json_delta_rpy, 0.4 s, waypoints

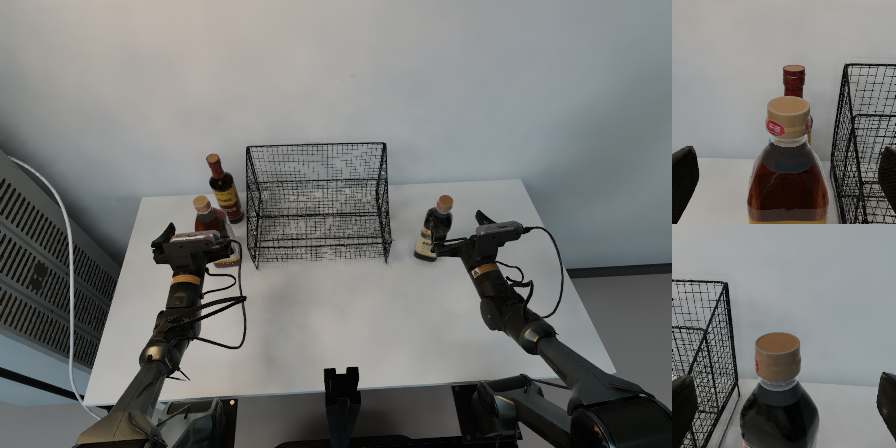R 339 -256 238, 99 11 -12, 11 -99 0, 100. L 347 300 253, 99 3 -12, 3 -100 -1, 100. Camera -113 38 908, 57 -4 -82, -7 -100 0

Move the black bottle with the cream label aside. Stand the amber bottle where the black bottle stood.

{"right": {"position": {"x": 47.8, "y": 9.4, "z": -4.3}, "rotation": {"roll": -0.3, "pitch": 0.2, "yaw": 1.1}, "grip": 0.62}, "left": {"position": {"x": 61.2, "y": 0.2, "z": -0.9}, "rotation": {"roll": -0.5, "pitch": -0.7, "yaw": 0.0}, "grip": 0.62}}
